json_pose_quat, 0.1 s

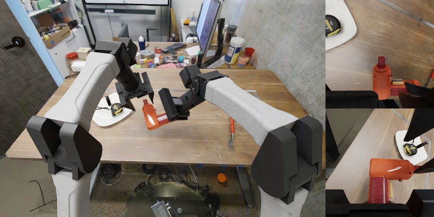R 428 -2 145, 9 64 -76, 86 34 39, 37. L 434 111 201, 34 -21 -92, 25 -92 30, 74. Camera 15 27 623, 69 1 -72, 2 -100 0
{"right": {"position": [0.428, -0.002, 0.145], "rotation": [0.132, -0.479, -0.806, -0.321], "gripper": 0.037}, "left": {"position": [0.434, 0.111, 0.201], "rotation": [0.132, 0.967, 0.151, 0.156], "gripper": 0.074}}

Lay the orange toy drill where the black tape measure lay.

{"right": {"position": [0.429, -0.002, 0.146], "rotation": [0.132, -0.479, -0.807, -0.320], "gripper": 0.000}, "left": {"position": [0.437, 0.109, 0.196], "rotation": [0.133, 0.967, 0.151, 0.159]}}
